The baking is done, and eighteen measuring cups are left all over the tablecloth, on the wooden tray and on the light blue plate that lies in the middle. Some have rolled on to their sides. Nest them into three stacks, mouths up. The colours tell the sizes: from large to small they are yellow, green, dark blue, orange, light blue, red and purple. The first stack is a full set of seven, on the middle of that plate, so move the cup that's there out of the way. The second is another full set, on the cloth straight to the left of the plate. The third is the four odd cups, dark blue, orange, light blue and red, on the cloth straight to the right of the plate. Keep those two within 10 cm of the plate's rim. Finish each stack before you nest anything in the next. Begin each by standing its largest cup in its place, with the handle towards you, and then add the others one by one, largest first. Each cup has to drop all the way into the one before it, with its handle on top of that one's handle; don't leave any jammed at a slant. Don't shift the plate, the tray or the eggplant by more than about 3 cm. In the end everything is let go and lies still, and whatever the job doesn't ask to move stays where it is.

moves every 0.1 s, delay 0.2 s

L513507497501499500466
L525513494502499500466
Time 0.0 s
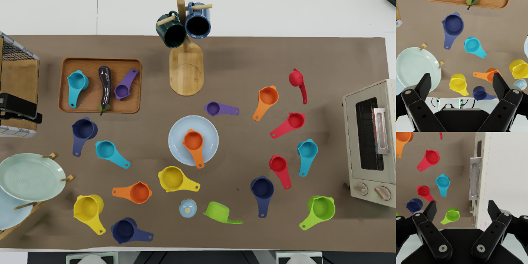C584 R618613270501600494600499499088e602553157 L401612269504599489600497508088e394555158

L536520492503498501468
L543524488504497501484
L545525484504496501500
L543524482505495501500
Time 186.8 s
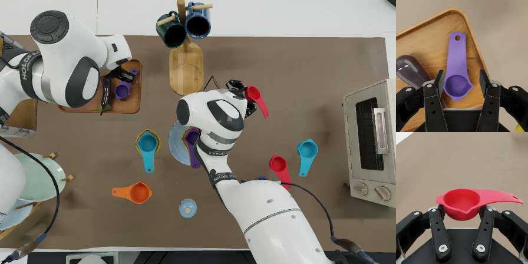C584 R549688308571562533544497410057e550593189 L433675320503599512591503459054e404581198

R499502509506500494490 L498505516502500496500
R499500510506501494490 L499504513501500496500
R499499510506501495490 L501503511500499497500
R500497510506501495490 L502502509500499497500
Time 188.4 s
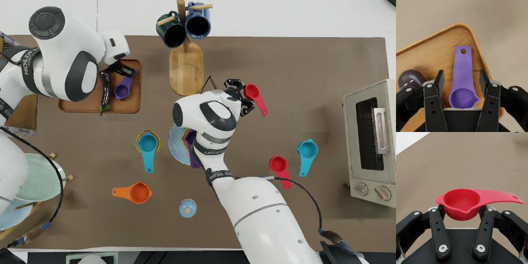C584 R549688311575555537544500410057e547598191 L432677326506599514591500458054e402585202

L499499498
L499499498
L499499498
L499499498
L499499498
L499499498
L499500498
L499500498
L499501498
L500501498
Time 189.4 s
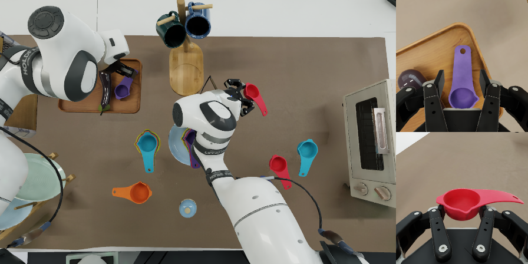C584 R549688311575555537544500410057e547598191 L432676326507599514591500458054e402585202

L500501498
hold
hold
hold
hold
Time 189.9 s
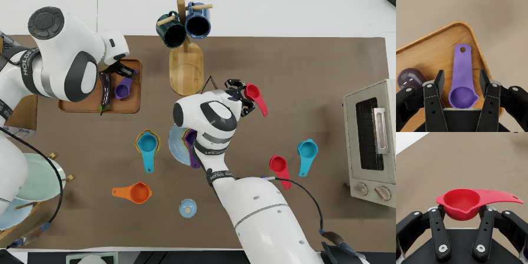C584 R550688311575555536544499410057e547598190 L432677325506599513591500458054e402585202

hold
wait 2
R499500501500499500526
R499500501500499500526
R499500501500499500526
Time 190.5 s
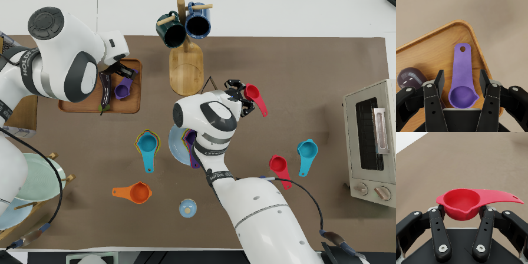C584 R549688310575555536544499410057e547598190 L432676325506599513591500457054e402585201

R499500501500499500519
R499502501500499500507
R499503501
R495503499
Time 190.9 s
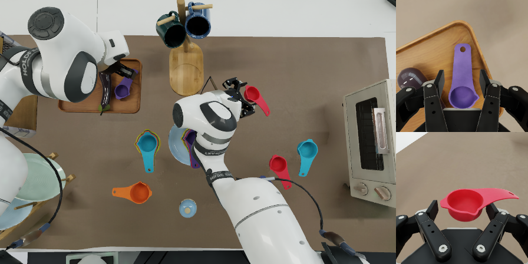C584 R549688310575555536544499410083e547598190 L432676325506599514591500457054e402585201

R492503497
R480502492
R470501487
R462499483
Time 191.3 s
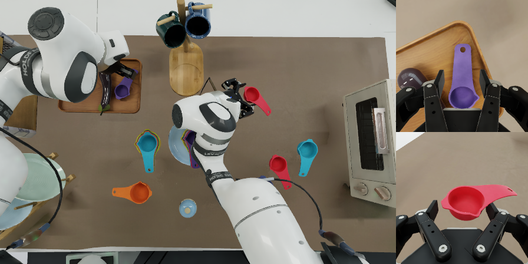C584 R547690309574556536545499411083e547598190 L432676325506599514591500458054e402585201

R458497480
R469493485500495502500
R482490490499489505500
R498489494497483507500
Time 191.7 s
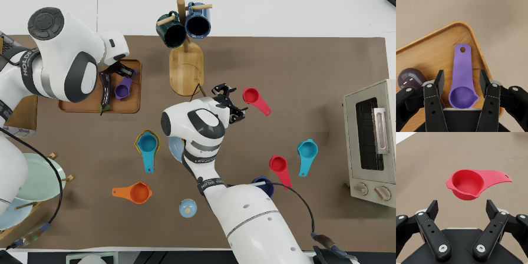C584 R538690305573557538547498412083e545597188 L432676325506599514591500458054e402585201

R510487493495478508500
R516487488493476507500
R519488485491476507500
R519490484490476507500
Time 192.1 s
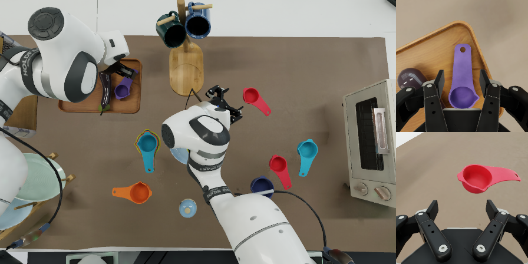C584 R534687306562561549562501422083e548589184 L432676325506599514591500458054e402585201

R519492486490476507500
R519492488490475506500
R519493490491475505500
R519492491491475504500
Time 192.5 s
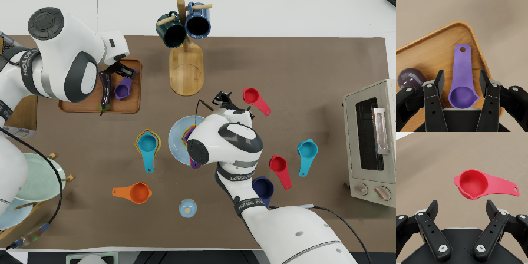C584 R537685303543570557580500440083e559575180 L432676325506599514591500458054e402585201

R518492492491476504500
R518492494490476503500
R517492494490476502500
R517493495490476502500
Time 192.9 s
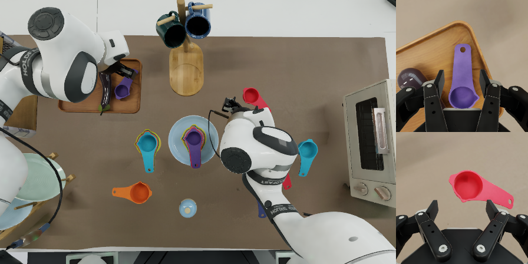C584 R541683300523578559593500464083e569568178 L432676325506599514591500458054e402585201

R516493495490477502500
R516493495490477502500
R516494495489477501500
R517494495489477500500
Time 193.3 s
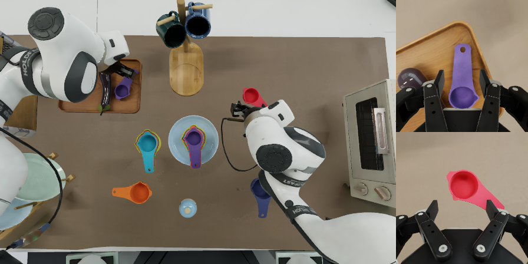C584 R545681298505584553600499493083e580564178 L432676325506599514591500458054e402585201

R517494495490477500500
R518495495490477499500
R519497494490478498500
R515499495492485499500
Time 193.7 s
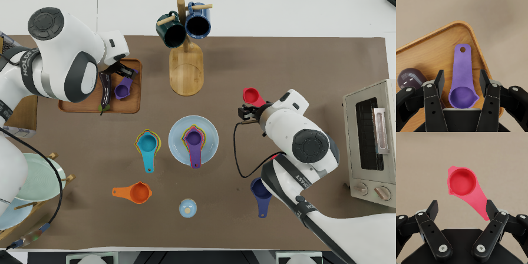C584 R549679297492589544598499520083e588562178 L432676325506599514591500457054e402585201

R513500495492487499500
R511501496492487499500
R510501496491487499500
R511501499491486498500
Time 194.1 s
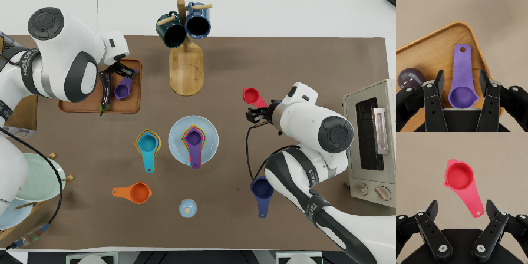C584 R552678294487592537593498538083e593561177 L432676325506599514591500458054e402585201

R511502500491485498500
R509503502492486499500
R505503503494491501500
R502503505495496502500
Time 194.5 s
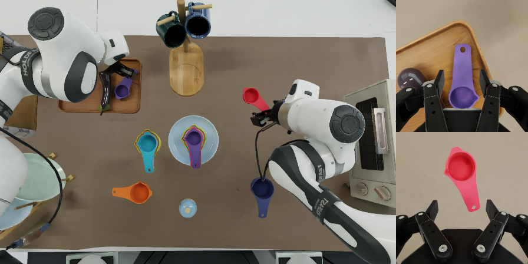C584 R555678292486595529586497551083e594561177 L432677325506599514591500458054e402585201

R500504505496499502500
R499504506496500503500
R499504506497501503500
R500504507497501503500
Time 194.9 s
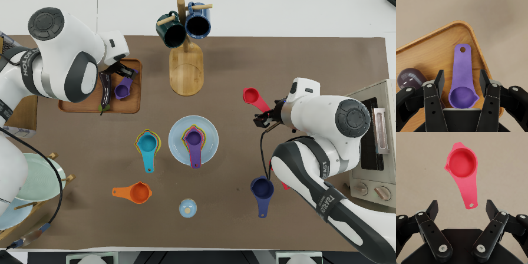C584 R556678292486595526582496557083e595561177 L432677325506599514591500458054e402585201

R500504507497501503500
R500505507498501502500
R499504505
R498503503
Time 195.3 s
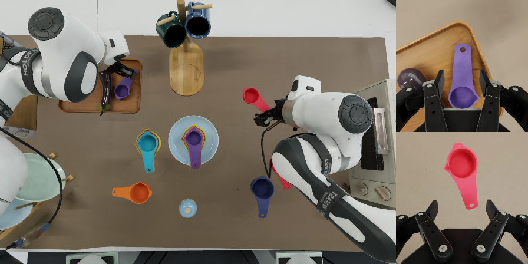C584 R557678292485596524583499556083e595561177 L432677325506599514591500458054e402585201

hold
hold
R500498498
R501498498
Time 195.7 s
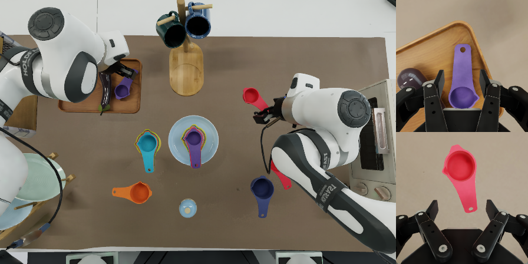C584 R556679294484596524583500556083e596562180 L432677325506599514591500458054e402585201

R501498498
R501498498
R501498498
R501498498
R501498498
R501498498
R501498498
R501499497
R501500497
R501501497
R501501497
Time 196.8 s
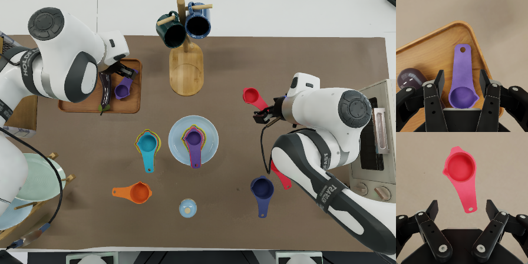C584 R556678294484596524583500556083e596562179 L432677325506599514591500458054e402585201

R501501498
hold
hold
hold
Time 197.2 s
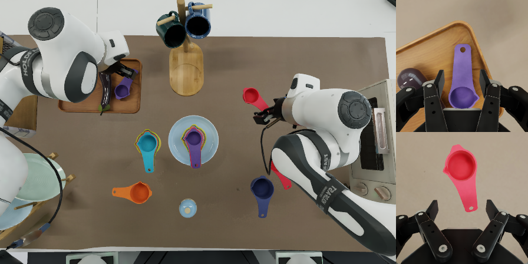C584 R556679293484596524583500556083e596562179 L432677325506599514591500458054e402585201

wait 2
R507501503500492500471
R514501506500484500471
R513509507500478500473
R508515508500478500489
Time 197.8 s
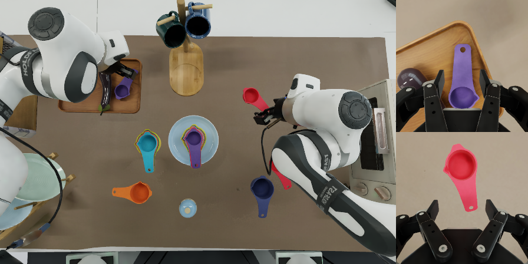C584 R557679293483596523581500558074e596562179 L432677325506599514591500458054e402585201

R500519510499481501500
R493522511499487502500
R490521512499492502500
R491518513499495502500
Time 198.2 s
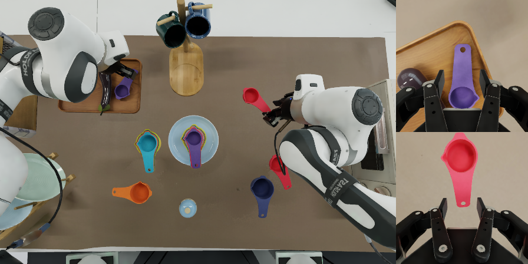C584 R561681293481596520569498572054e598562180 L432677325506599514591500458054e402585201

R492512514500496502500
R493511514501497502500
R493511515501497502500
R493513515501497501500
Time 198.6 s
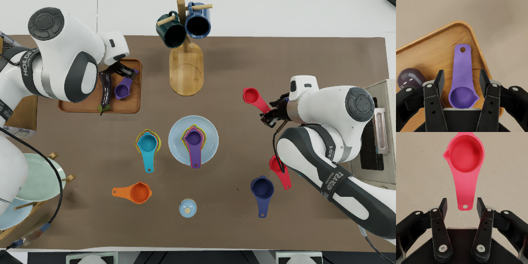C584 R560685293480596518567500575054e599564183 L432677325506599514591500458054e402585201

R492513515501497501500
R493511515502497501500
R493509515502497501500
R493508514502497501500
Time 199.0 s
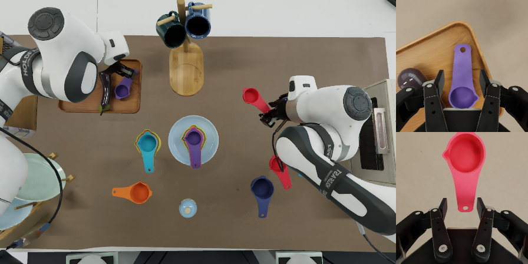C584 R560687293479596517567501575054e599565184 L432677325506599514591500458054e402585201

R493507513502497501500
R494506513502497501500
R495506512
R497505509
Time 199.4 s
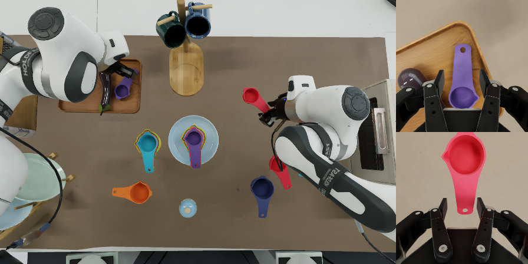C584 R559687294478596518566501575054e599566185 L432676325506599514591500458054e402585201

R500503506
R501501502
R502499500
R502497498
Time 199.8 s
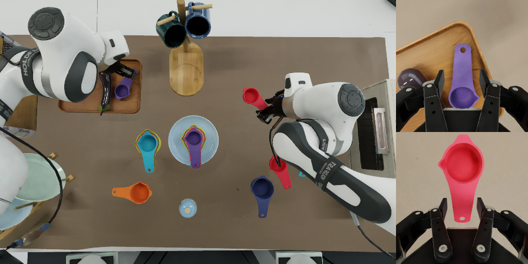C584 R558689297477596518565501576054e599568188 L432677325506599514591500458054e402585201

R502497497
R502498497
R502498497
R502498497
R502498497
R501498497
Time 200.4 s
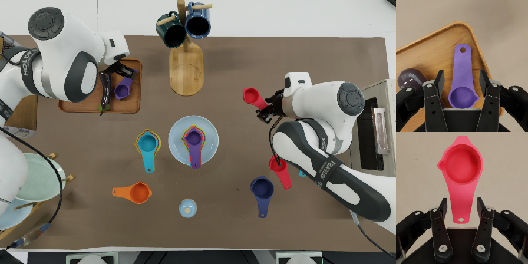C584 R558689297477596518564501576054e600568188 L432677325506599514591500458054e402585201

R501498497
R501499497
R501499496
R501500496
R501500496
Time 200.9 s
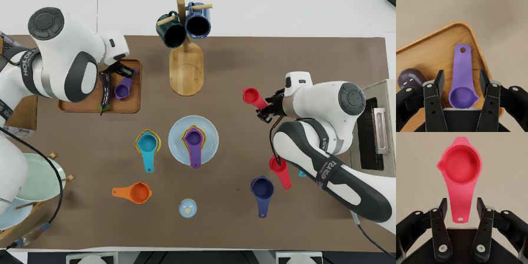C584 R558689298477596519564500576054e600568188 L432677325506599514591500458054e402585201

R501500498
hold
hold
hold
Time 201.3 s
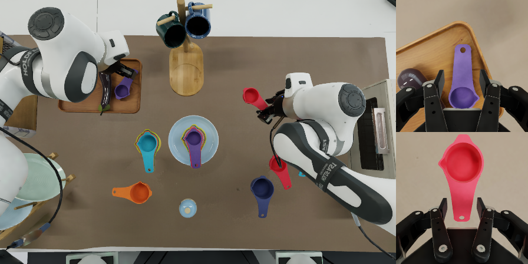C584 R558689297478596519564500577054e600568188 L432677325506599514591500458054e402585201

hold
R500500500500500500460
R499500500500500500460
R499499500500500500460
R499499500500500500463
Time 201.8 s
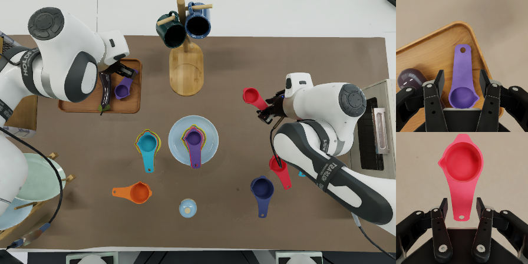C584 R558689297478596519564500576037e600568187 L432677325506599514591500458054e402585201

R499487500500501500466
R499474500499501500466
R491464496499504499466
R483458492499506499490
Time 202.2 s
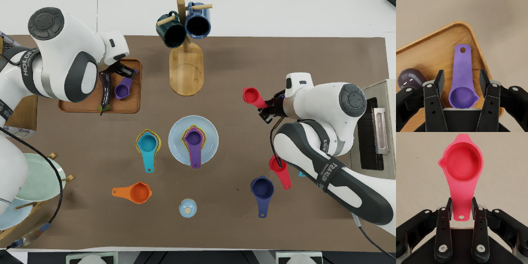C584 R558687297478596519564500577035e599566186 L432677325506599514591500458054e402585201

R472462488499508499490
R464469484498509499490
R460479480498509499490
R459485479498509499490
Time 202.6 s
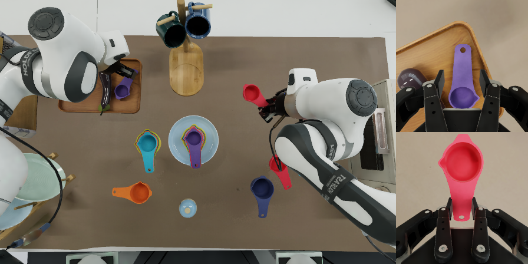C584 R554677295480596519568500573035e597563181 L432677325506599514591500458054e402585201

R460489479499509498490
R461490479499509498490
R461491479499509498490
R461491479498509498490
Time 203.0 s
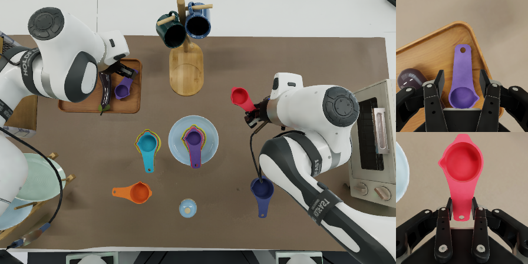C584 R539671288482596520575500566035e592561176 L432677325506599514591500458054e402585201

R462491480498509498490
R462491481499510498490
R461491482499510498490
R460491483499510498490
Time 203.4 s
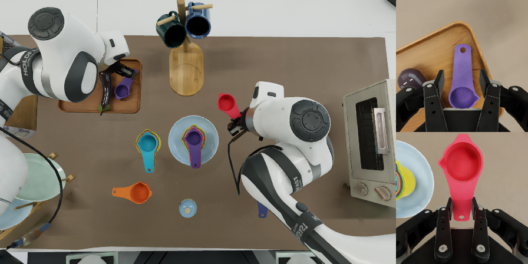C584 R527669281485597519581501559035e589560174 L432677325506599514591500458054e402585201

R459491484499509499490
R458491486499509499490
R457491486499509499490
R457492487499509499490
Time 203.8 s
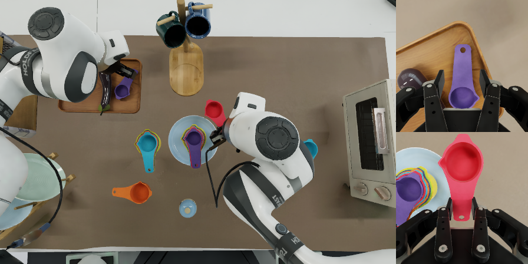C584 R517668275488597519585500552035e586559172 L432677325506599514591500458054e402585201

R455493487498509499490
R454495488498509499490
R453497489498509499490
R451499490498509500490
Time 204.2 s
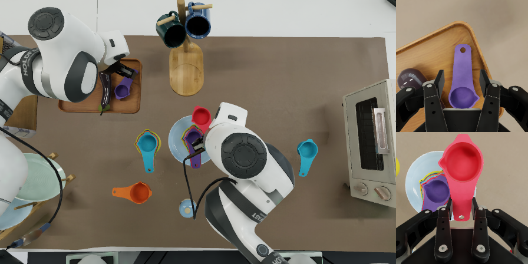C584 R504665267492598519590499543035e582559171 L432677325506599514591500458054e402585201

R450501490498509500490
R449502490498509500490
R448503490498509499490
R448503490498509499490
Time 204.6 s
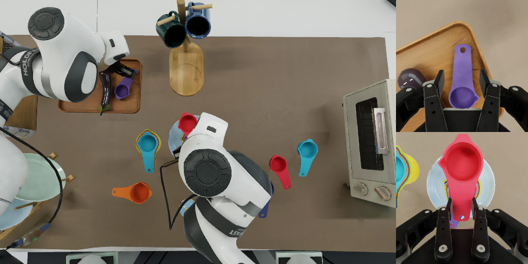C584 R494663261493598519593499536035e579560171 L432677325506599514591500458054e402585201

R448503490498509500490
R448504490498509500490
R448505490498509500490
R448506490498509499490
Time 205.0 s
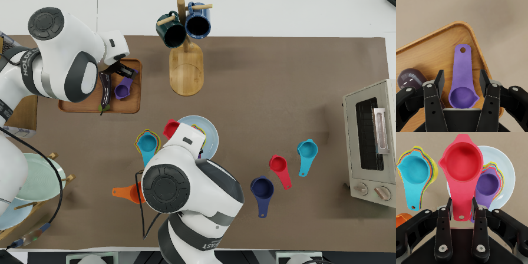C584 R479662254496598517596499527035e573564173 L432677325506599514591500458054e402585201

R460507495498507499490
R462509496498506500490
R465510498498506500490
R467510498499506500490
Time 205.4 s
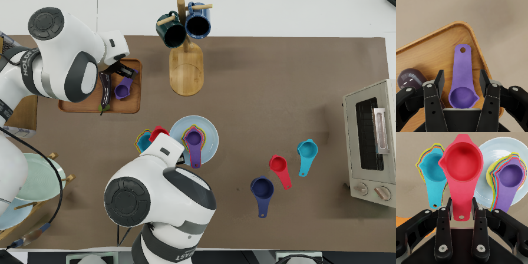C584 R470662250497599516598499520035e567567175 L432677325506599514591500458054e402585201

R471508499499504499490
R474510499500503499490
R478512500500503499490
R480513501500503500490
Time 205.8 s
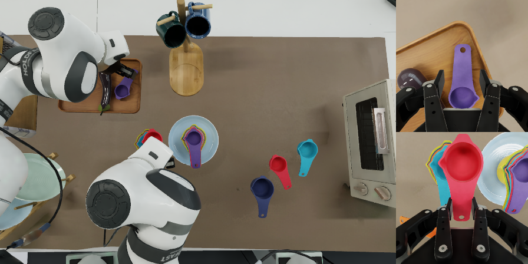C584 R463664247498599515599500515035e563570177 L432677325506599514591500458054e402585201

R481513501499503500490
R482512501
R482512501500503499490
R482512501
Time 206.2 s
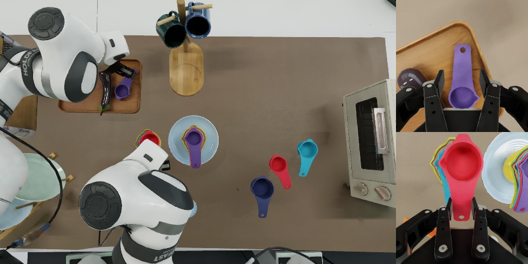C584 R460666246498599514599500512035e561572178 L432677325506599514591500458054e402585201

R483511501
R485509502
R487507503
R489506503
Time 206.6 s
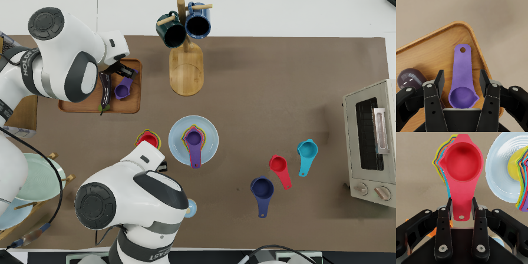C584 R458667246499599514599500511035e560573178 L432677325506599514591500458054e402585201

R490506503
R490505503
R492504502
R495502502
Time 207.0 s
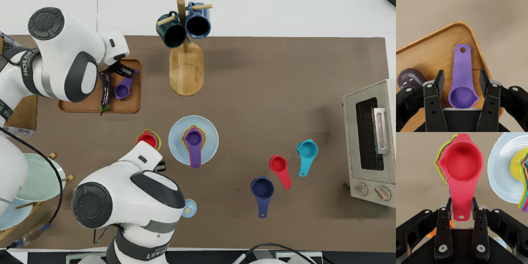C584 R457668246500599514599499510035e558575179 L432677325506599514591500458054e402585201

R498500502
R501498501
R502498500
R502498499
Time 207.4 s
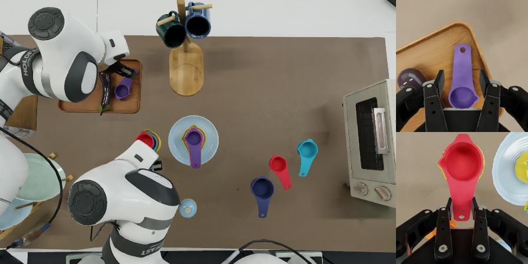C584 R455670247500599515599499510035e556577179 L432677325506599514591500458054e402585201

R502499498
R502499498
R502499498
R502499498
R502499498
R502499498
R502499498
R502499498
R502499498
R503499498
R502500498
R502500499
hold
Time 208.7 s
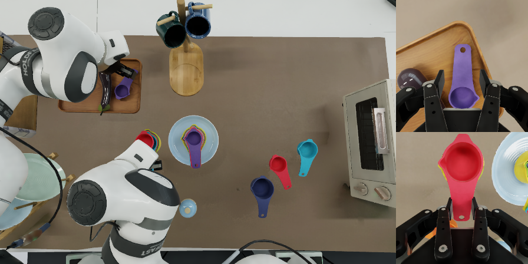C584 R455669247500599515599499510035e556576179 L432677325506599514591500458054e402585201

hold
hold
hold
R500502501 L500503500
